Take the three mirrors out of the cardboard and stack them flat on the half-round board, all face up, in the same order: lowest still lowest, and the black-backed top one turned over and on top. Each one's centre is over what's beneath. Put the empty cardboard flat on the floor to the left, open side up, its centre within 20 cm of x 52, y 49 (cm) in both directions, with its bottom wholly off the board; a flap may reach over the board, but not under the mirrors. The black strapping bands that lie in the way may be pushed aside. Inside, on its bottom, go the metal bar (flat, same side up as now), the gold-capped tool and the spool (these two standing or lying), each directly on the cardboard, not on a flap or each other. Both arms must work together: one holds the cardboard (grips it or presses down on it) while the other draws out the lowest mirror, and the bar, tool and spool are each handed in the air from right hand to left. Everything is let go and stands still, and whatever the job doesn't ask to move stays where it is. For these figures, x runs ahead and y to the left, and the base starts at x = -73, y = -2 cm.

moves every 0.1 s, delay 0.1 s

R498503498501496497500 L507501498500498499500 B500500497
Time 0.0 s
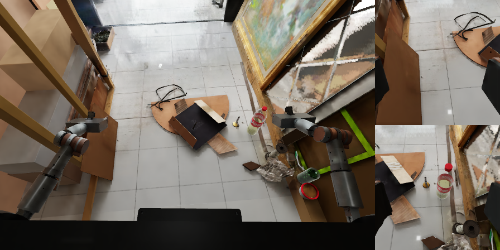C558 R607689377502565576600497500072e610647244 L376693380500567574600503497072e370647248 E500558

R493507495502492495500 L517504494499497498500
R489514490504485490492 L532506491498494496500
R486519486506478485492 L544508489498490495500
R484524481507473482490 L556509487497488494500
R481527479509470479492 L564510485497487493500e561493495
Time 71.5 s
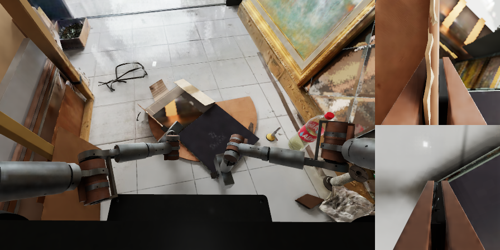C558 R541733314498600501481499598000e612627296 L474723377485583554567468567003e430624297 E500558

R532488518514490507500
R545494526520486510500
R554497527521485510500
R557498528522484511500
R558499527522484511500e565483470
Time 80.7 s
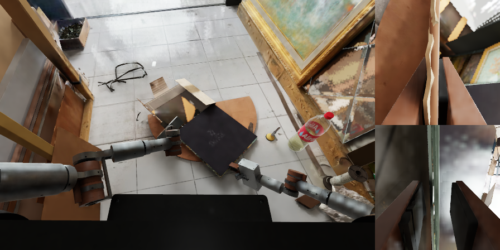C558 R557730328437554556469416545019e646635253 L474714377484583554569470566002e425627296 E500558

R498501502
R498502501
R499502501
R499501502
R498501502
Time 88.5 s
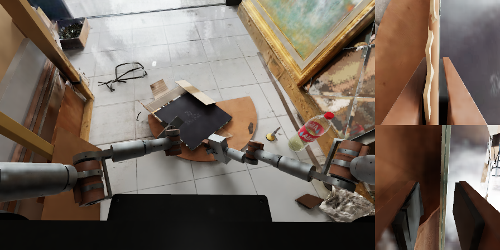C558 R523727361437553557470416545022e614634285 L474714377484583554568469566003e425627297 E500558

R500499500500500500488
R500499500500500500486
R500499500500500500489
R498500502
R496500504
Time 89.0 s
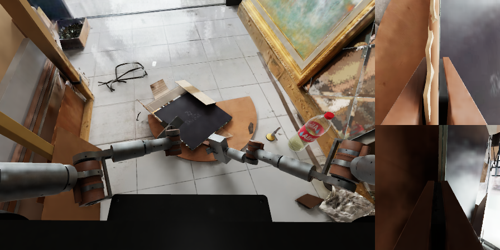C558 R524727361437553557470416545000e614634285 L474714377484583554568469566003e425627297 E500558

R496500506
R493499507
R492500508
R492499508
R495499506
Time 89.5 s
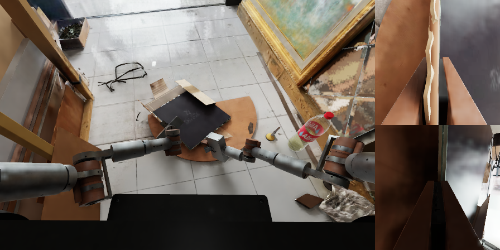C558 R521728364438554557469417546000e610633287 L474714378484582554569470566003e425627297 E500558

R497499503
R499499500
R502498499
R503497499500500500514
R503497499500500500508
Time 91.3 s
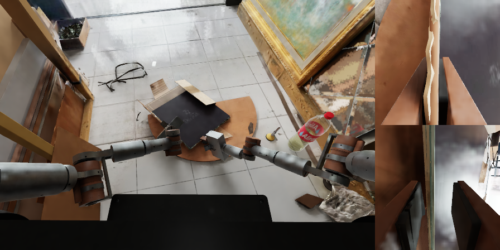C558 R521726365437553557470416545021e610633288 L474714377484583554568470566002e425627297 E500558

R499502502
R498501502
R498501501
hold
R499501501
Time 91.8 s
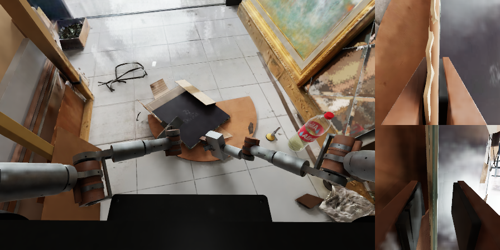C558 R520726366437553557469416545021e609633288 L474714377484583554568470566002e425627297 E500558

R499502501
R499502501
R498502501
R498501502
R499501502
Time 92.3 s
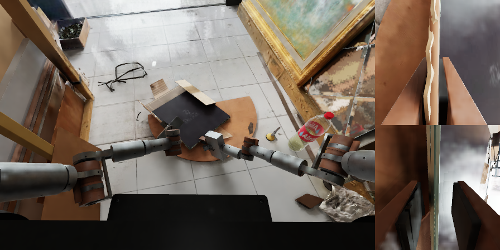C558 R520727366437553557469416545021e607633289 L474714377484583554568470566002e425627297 E500558

R498501501
R498502501
R498502501
R498501501
R499501501
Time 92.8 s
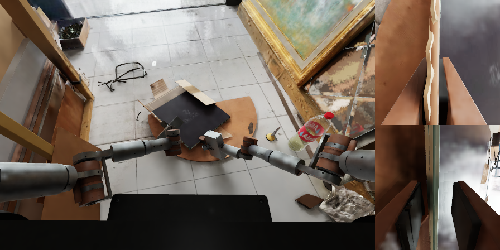C558 R519728367437553557469416545021e604632289 L474714377484583554568470566002e425627297 E500558

R498502501
R498502501
R498501501
R499501502
R499502502
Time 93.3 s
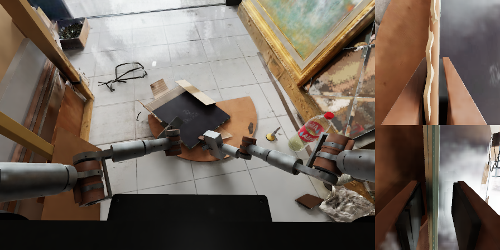C558 R518728368437553557469416545021e602632290 L474714377484583554568470566002e425627297 E500558

R498502501
R498502501
R498502501
R498501501
R499501501
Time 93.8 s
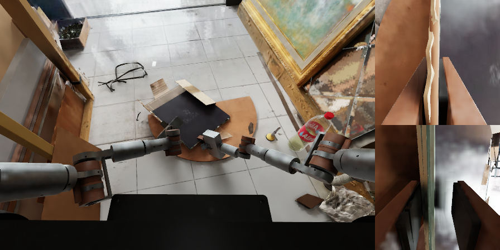C558 R517729368437553557470416545021e599631290 L474714377484583554569470566002e425627297 E500558

R499502501
R500500500
R500500500
hold
hold
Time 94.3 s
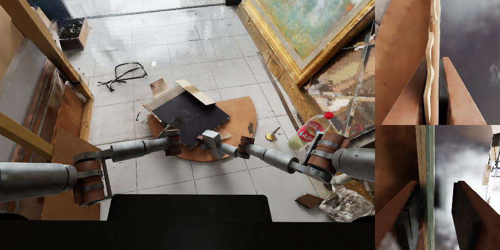C558 R517729369437553557469416545021e598631290 L474714377484583554569470566002e425627297 E500558

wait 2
R500500500 L500501500
R499499501 L500502500
R499498501503500501500 L499506499
R499496501505500501500 L499509499
R499497501506500501500 L499511500
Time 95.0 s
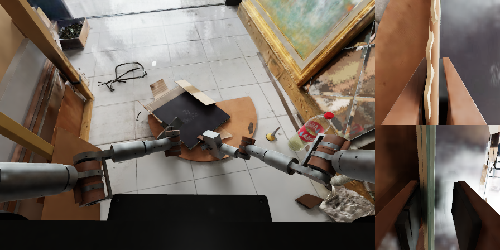C558 R517729369437552558469415542021e597632289 L474716377484583554568469567002e426626297 E500558

R498497501507500502500 L499511499
R499497501507501502500 L499511499
R498496502507501502500 L499512499
R498496502506500501500 L499510499
R498496502504500501500e488496504 L499508499
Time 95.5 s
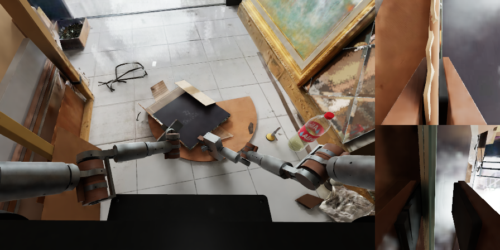C558 R517728368436543564471410531021e590632287 L473721377484582554568469567002e429625297 E500558

R499497502503500501478 L499505500
R499499502501500500478 L500502500
R499499502502499499486 L499502499e503497502
R499498501502499499486 L499502499e503496502
R501498503502500499486
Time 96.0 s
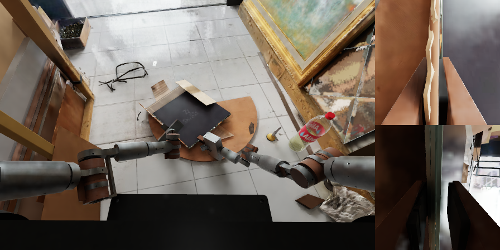C558 R516727369435540565474408530014e587631288 L474721378484582555568468566002e430624298 E500558

R499498501
hold
hold
hold
hold
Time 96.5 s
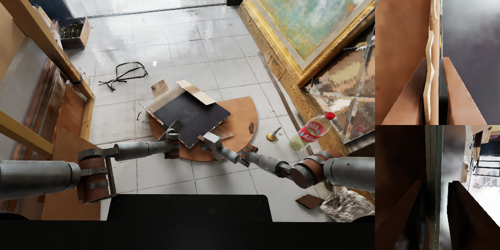C558 R516727369436540565474408530014e586631288 L474721378484582555568468566002e430624298 E500558

hold
hold
hold
R503499497
R507499493
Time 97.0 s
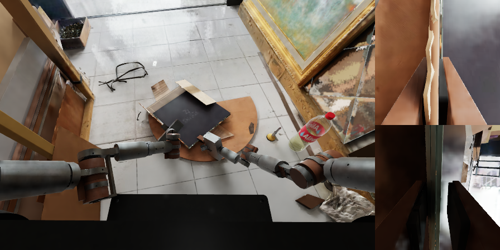C558 R516727369436539566474408530014e587632287 L474721378484582555568468566002e430623298 E500558

R513499488 Le507490501
R518500482
R524505474
R500500500500500500490 B500500500
R500500500500500500500
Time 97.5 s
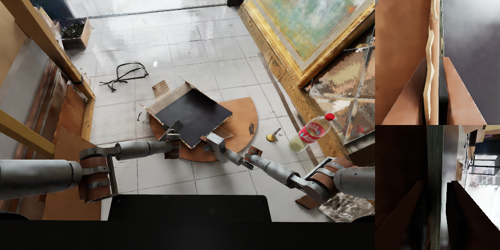C559 R516728366435538565475408528012e595639279 L471724376484582555567468567002e429624296 E500558

R498492500
R502500498
R502501502500501500514
R502500502
R502499502500501501491
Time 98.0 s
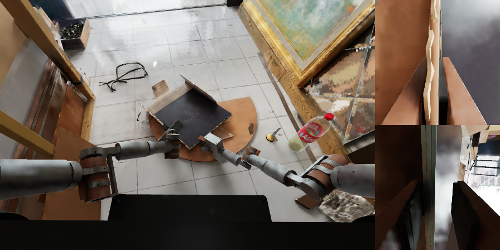C559 R514730366435539565473408528024e592640282 L470726377484582555567468567002e429626296 E500558

R501498502500500501484
R501499502499501501494
R501499502
R501498502
hold
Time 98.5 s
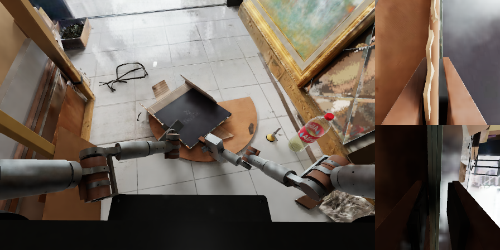C559 R514730366435539565474408529014e591640281 L470726377484582555567469567002e429626296 E500558

hold
hold
hold
R500500500499500500486 L500498500
R501500500499499500486 L500496500
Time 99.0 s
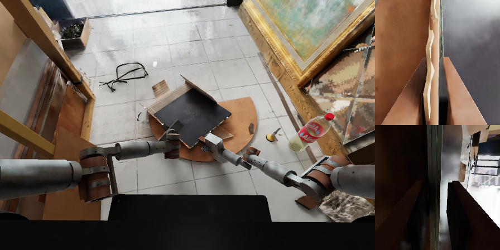C559 R514730366435539565474408529012e592640281 L470726377484582555567469567002e428626296 E500558

R500500500498499499489 L501493500
R501502501496500499489 L501491500
R501502500496499499489 L501490500
R501501500496499499490 L501490500
R501501500496499499490 L501490500
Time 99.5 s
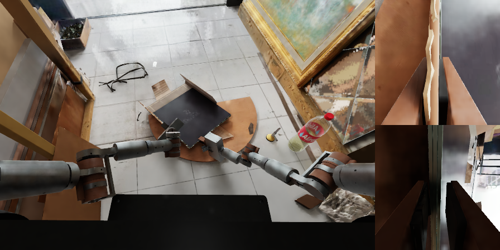C559 R514731366435543562474410535012e594640283 L470722377484582555567469567002e425628296 E500558

R501502501496499499490 L501490500
R501502501496498499490 L501490501
R501501501496499499490 L502490501
R501500501497499499505 L501492500
R501501500 L501494500
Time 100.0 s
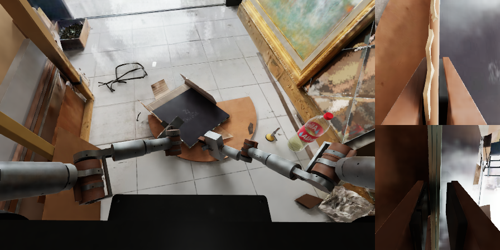C559 R514731367434548558472413541012e597638286 L470719377483583554567469568002e423630295 E500558

R500500500500500500500 L500500500500500500499
L500500500500500500499 B500500500
L503494499
L501497500
hold
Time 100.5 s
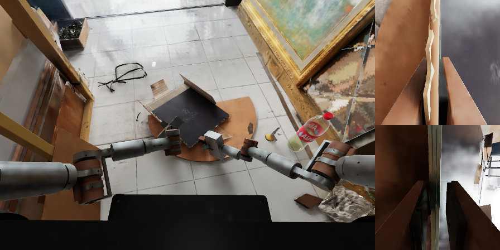C559 R514731367434548557472413541012e598638287 L470718376483583554567470568003e422630295 E500558

hold
hold
R501501500499500500514
R501500500499500500507
R500500499498500500507
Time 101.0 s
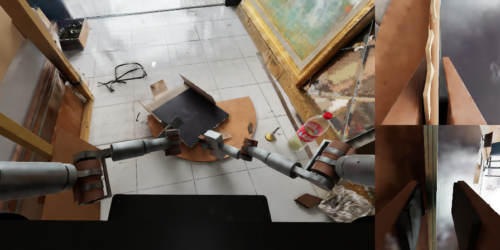C559 R514731368434548558472413541021e598637288 L469718376483583554567470568002e422630295 E500558

R499499499497500499507
R499498501
R500498500
hold
hold
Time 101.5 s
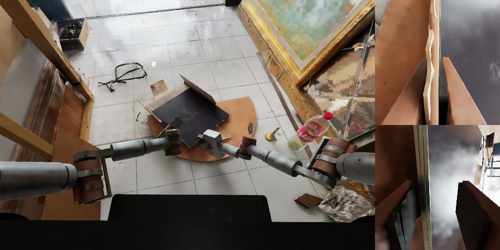C559 R513730368434550556472414542028e599637289 L470718376483583554567470568002e422630295 E500558

hold
hold
hold
hold
hold
